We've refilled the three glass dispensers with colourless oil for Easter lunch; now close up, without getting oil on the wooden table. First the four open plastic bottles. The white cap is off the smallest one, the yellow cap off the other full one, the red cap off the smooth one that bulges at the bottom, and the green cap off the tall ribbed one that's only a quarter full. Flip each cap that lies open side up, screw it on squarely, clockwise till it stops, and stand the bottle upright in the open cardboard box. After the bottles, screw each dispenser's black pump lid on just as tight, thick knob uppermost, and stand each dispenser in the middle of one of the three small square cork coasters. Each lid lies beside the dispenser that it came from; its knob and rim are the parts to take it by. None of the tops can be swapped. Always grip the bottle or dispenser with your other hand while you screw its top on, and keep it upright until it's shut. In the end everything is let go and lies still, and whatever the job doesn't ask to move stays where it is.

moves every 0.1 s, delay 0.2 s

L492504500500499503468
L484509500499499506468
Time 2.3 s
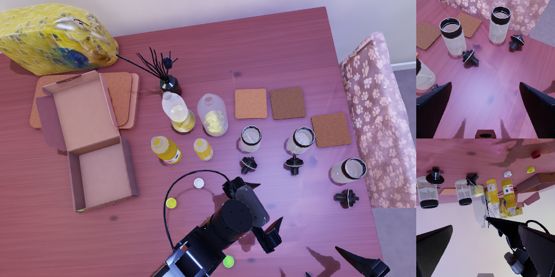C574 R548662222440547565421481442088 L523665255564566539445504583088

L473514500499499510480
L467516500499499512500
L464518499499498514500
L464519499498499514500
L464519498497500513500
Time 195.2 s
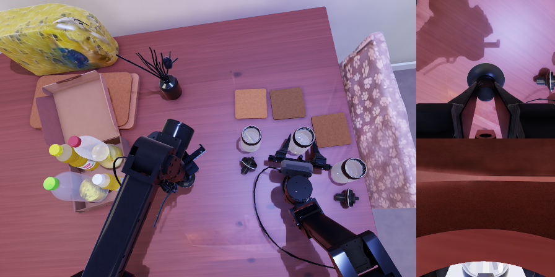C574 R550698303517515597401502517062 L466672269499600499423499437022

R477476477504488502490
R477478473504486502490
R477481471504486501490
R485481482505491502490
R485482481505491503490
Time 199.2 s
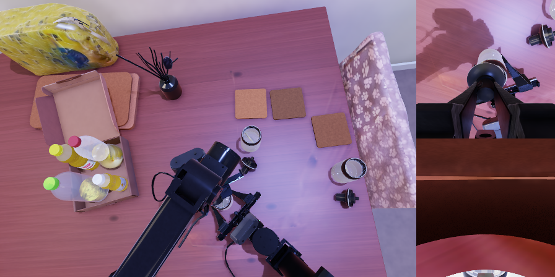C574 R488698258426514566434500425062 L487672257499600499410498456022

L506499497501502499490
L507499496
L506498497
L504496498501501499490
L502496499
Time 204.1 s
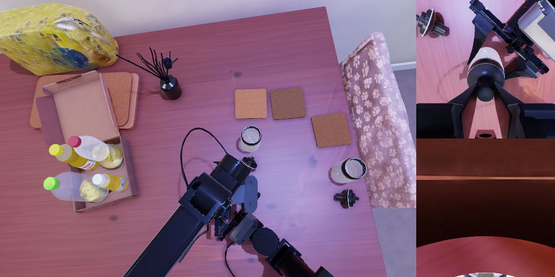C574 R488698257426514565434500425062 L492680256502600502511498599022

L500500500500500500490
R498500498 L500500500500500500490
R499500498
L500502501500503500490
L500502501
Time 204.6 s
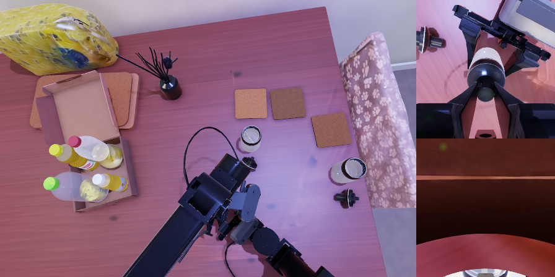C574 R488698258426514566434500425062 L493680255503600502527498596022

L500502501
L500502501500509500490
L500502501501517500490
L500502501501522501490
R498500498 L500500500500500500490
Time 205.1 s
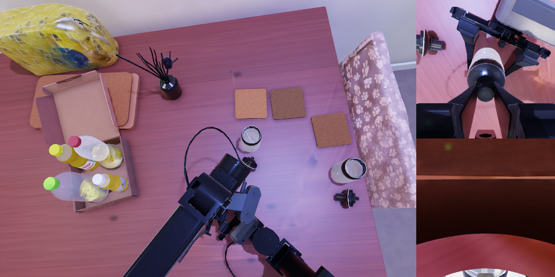C574 R488698258426514566433500426062 L493680256504600502532497595022

R497500498 L500500500500500500490
R498501498
hold
hold
L501501501500501500529
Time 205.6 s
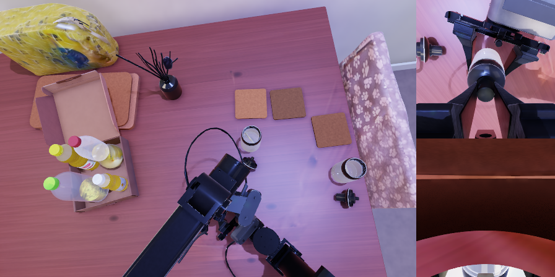C574 R488698258426513566434500425062 L493680255504600502539497592022

L501501501500501500529
L501498500500500500524
R501501502 L501496498499500499506
R502501503 L500491497
R502500503 L499487496
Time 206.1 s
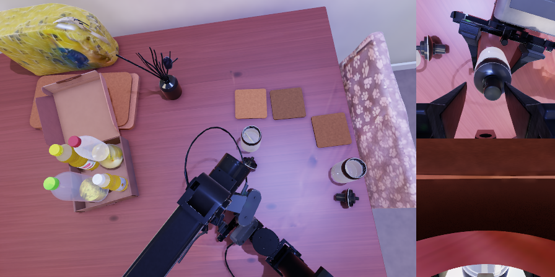C574 R487698257425513565435500424062 L493679257504600504540494591049

R502497502 L488485500498496500500
R501494501 L478486503497492501500
R504488500499501500490 L478491503497492501500
R507486500498502499490 L485495501498494500500
R519483502498505499490 L491498500498496499500
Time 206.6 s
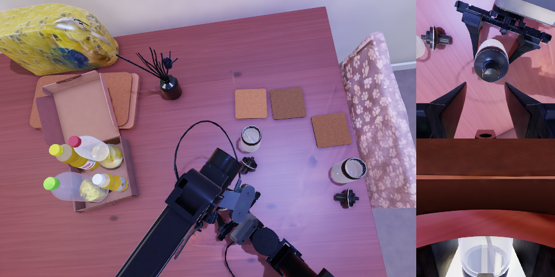C574 R488696257426514565434500425062 L487672259504600505535494594050

R529482504498507500490 L492498501498497499500
R526486505499506500490 L494499500498497499500
R526488508499506500490 L495499500498497499500
R529488510499506500490 L495499500498497499500
R534486513499507500490 L495499500498497499500
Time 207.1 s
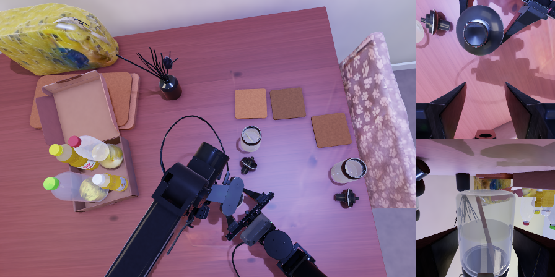C574 R498688259431515571428499431062 L484672261504600505531495595050

R532487516500506500490 L495500500498497499500
R530490518499506500490 L495501501498497499500
R530491520499506499490 L495501502498497499500
R518494512500503499490 L497501500
R515494515500502500490 L497501500
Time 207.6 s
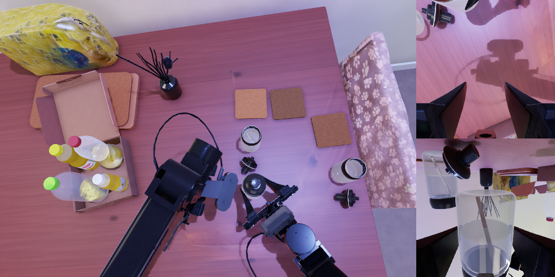C574 R512683267440515579420498440062 L481672262503600505528494596050

R517493520501503500490 L496502500498498499500
R525491528501506500490 L495502501498497499500
R516494518500503500490 L498502500498498500500
R513498519500502499490 L498502500
R513499524499502499490 L496502501498498499500
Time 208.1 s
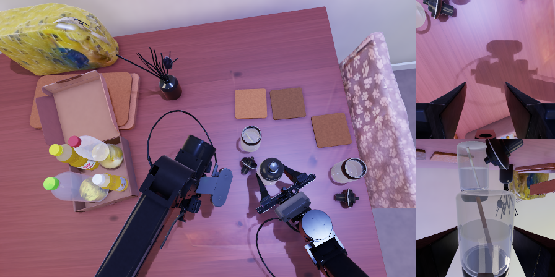C574 R524679278448514584415498448062 L478672264503600505525494597050

R520497532500505499490 L494502502498497499500
R513499520500503500490 L496502500498498499500
R510501520500503500490 L498502500498498500500
R511501527500503500490 L498502500498498500500
R517500535500505500490 L495502501498498499500
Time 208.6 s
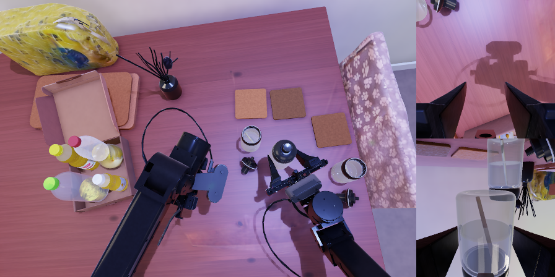C574 R530678288452515587412498452062 L476672266503600505523494597050

R512501522500503499490 L496502500498498499500
R508503522500503499490 L497502500498498499500
R508504529500503500490 L498501500
R513504536500505500490 L497501501498498500500
R510503523499503500490 L498502500498498500500
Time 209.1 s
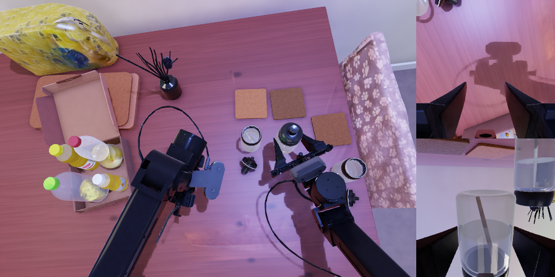C574 R535679301458515589409499458062 L474672267503600505521494598050

R506505523499503500490 L498502499497498500500
R506506530500504500490 L496502499498498499500
R509509536500505500490 L495502500498498499500
R508507523499504500490 L498501499
R506508523499504500490 L500499499
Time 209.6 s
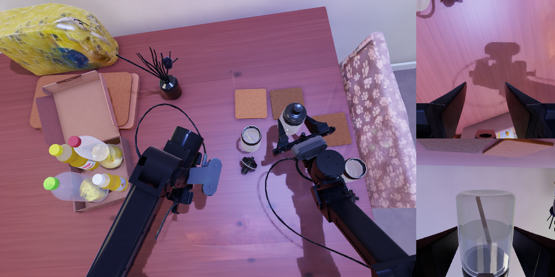C574 R540681317465514592407499464062 L472672268503600505518495598050

R504509530500505500490 L499500499498499499500
R505513537499506500490 L498500500
R507517534499507500490 L498501499498498499500
R506517528499506501490 L498501498498498499500
R503516523499505501490 L499501498
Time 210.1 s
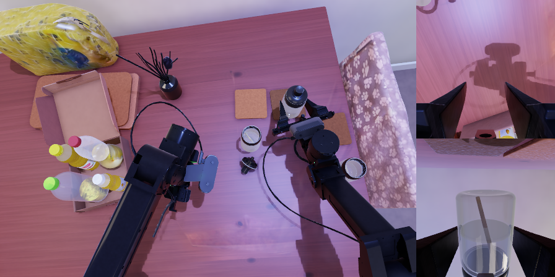C574 R542685329471515595404499471062 L471672270503600506517494598050

R502511516 L499500498
R501511510 L500500498
R501512507 L499500499
R501512506500501500490 L499500498498498499500
R500506504 L500501498497499499500
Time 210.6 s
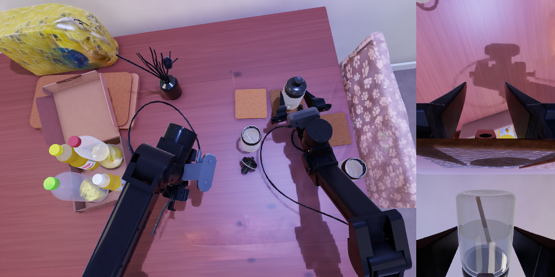C574 R543692337477516596403499476062 L470671270503600506516494599050

R500503503 L501501497
R499504502 L501501497
R499507501 L501501497
R499508501 L501501497498499499500
R499506501 L500501498
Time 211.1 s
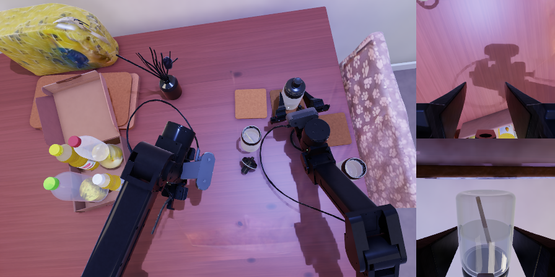C574 R543694338477516596403499477062 L470671271503600505515494599050

R499506501
R499503501
hold
hold
hold
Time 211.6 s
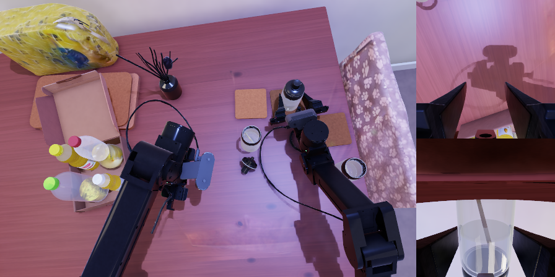C574 R543697338477516596403499477062 L470671270504600504515495599050

R499500501501500501518 L498500497500497499500
R500500501501500501518 L496499495501494497500
R500500501500500500516 L492496491503489494500
R500511498496500499500 L489493488505485491500
R501512492496500499500 L487493486505482489500
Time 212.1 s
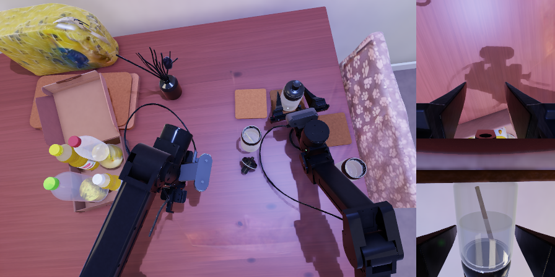C574 R543694339477511597403499477077 L468672268505600502510497599050

R503508487 L488493487506480488500
R506499476 L488493487506480488500
R507490468 L488493487506481489500
R505490477 L493494494505488493500
R501492476498502501500 L496495497504491495500
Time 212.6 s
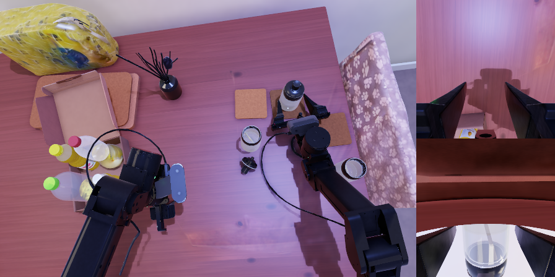C574 R545697332478516596403499477079 L461670259518598511480492598050

R498494468494504501500 L497496497503492495500
R497493469494504502500 L495495496503492495500
R495494469492506502500 L496495497504493495500
R495497466489508502500 L496495496504493495500
R491495464488509502500 L495494496504493495500
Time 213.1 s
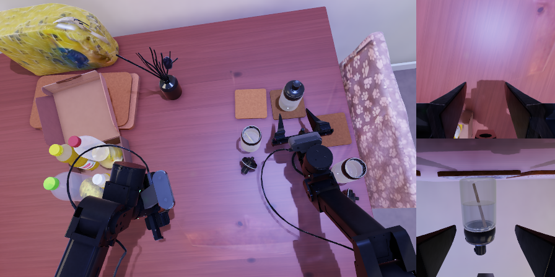C574 R544693319481520596402496481079 L458670256524596517465492593050

R490496463486510503500 L495494496504492495500
R492498463485511503500 L494495496503491495500
R494499467486510502500 L495495497503492496500
R492500467485510502500 L495495496504492495500
R490500465483512503500 L494495495504491495500
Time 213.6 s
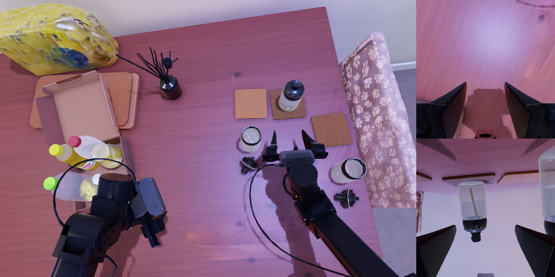C574 R538688301494538592400491497079 L455669252528593523452493587050

R492499473487509502500 L495494497504493496500
R491499475486510502500 L495494497504492495500
R489500474484513502500 L493495495504491494500
R482499473482514503500 L492494493505489494500
R483502476480515503500 L492493493505489494500
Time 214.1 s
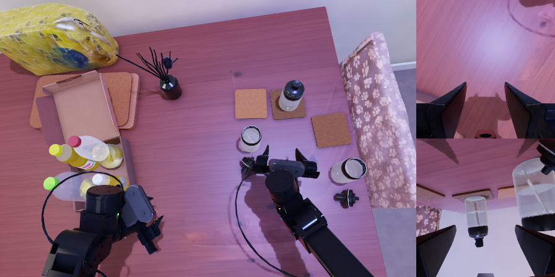C574 R533687290504555583401488513079 L452668249531591529442494581050

R484510481479515502500 L492493494505488493500
R483513483479515501500 L491494494504488493500
R481516487479515501500 L492494494504489494500
R482517489480514502500 L493493495504490495500
R492515490485510501500 L495494498504493497500
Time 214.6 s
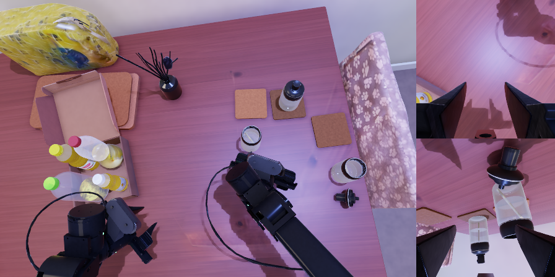C574 R520687284516576563407489536079 L447667244533587537427498569050

R495514491488508500500 L496495500504495498500
R494512494490506499500 L497496500504497498500
R493514494490506499500 L497495500504497498500
R496513493491505499500 L498495501503498499500
R498510494493504499500 L498495502503498499500
